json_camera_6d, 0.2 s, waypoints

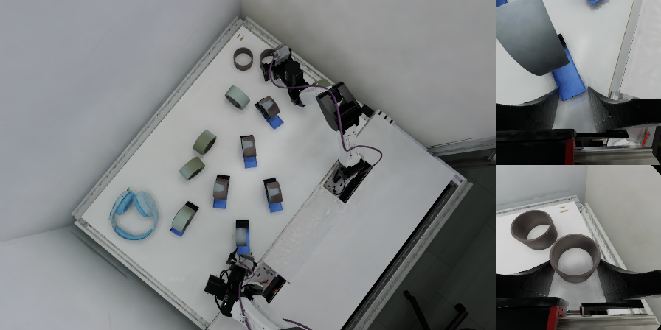R 97 -449 1194, -52 -77 36, 84 -54 5, 83. L -17 360 1139, 28 -73 62, 94 35 -1, 59. Camera 1184, 1 -7 -100
{"right": {"position": [0.097, -0.449, 1.194], "rotation": [-0.158, -0.323, -0.933, 0.838, -0.544, 0.046], "gripper": 0.083}, "left": {"position": [-0.017, 0.360, 1.139], "rotation": [0.211, -0.585, -0.783, 0.936, 0.353, -0.011], "gripper": 0.059}}

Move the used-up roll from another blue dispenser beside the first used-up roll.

{"right": {"position": [0.096, -0.448, 1.194], "rotation": [-0.160, -0.324, -0.932, 0.838, -0.544, 0.045], "gripper": 0.078}, "left": {"position": [-0.017, 0.360, 1.139], "rotation": [0.210, -0.585, -0.783, 0.936, 0.353, -0.012], "gripper": 0.030}}
